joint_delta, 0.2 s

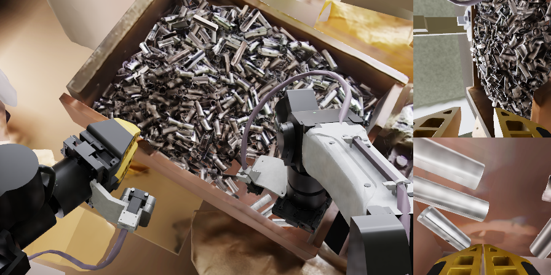R joints 21 118 72 -56 8 -53, 299 -138 -10, -13 -19 -97, 96 -27 -8, 0. L joints -12 50 15 14 14 95, 292 130 149, 84 -41 -34, -31 15 -94, 27. Camera 108 -28 702, 36 10 -93, 27 -96 0

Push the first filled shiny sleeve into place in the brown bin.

R500505501482506501500 L500500500500500500501
